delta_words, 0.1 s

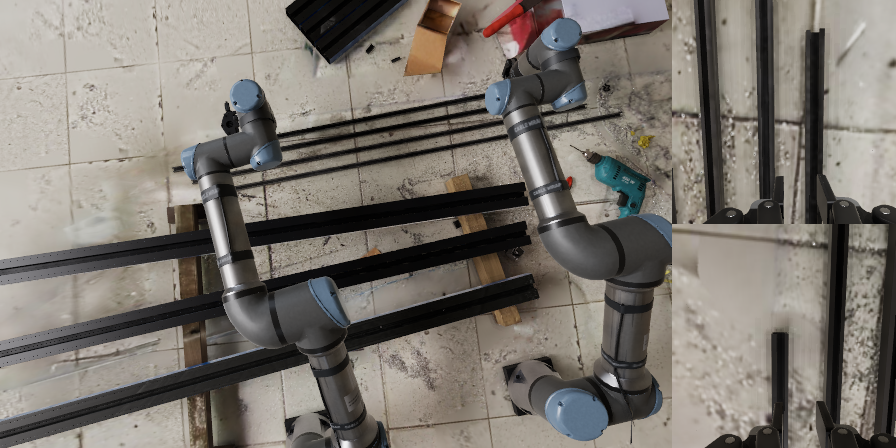R 514 1153 508, 0 100 -1, 20 -1 -98, 27. L -198 1149 365, 1 100 0, -20 0 98, 27. Camera 1198, 0 100 9, 100 0 0

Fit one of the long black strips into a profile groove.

R right 27 up 3 near 2 tipaway 0 close 1 L right 6 near 6 tipaway 0 close 1
